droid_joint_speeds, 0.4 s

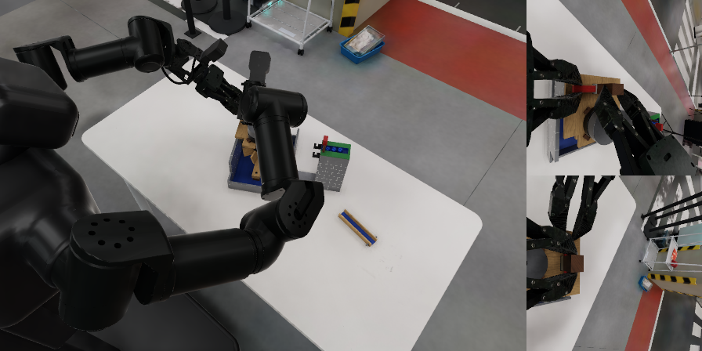R joints -62 -19 53 -84 -80 58 -36, 617 24 185, 61 34 -71, 49 -87 0, 30. L joints -57 40 -54 -89 40 46 -32, 590 77 156, 36 -65 -67, -87 -50 1, 14. Camera 17 -490 976, 42 37 -83, 65 -76 -1

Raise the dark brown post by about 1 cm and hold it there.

[0.00, 0.00, 0.00, 0.00, 0.00, 0.00, 0.00, 0.75, -0.01, -0.03, -0.01, 0.03, -0.01, 0.00, 0.00, 1.00]
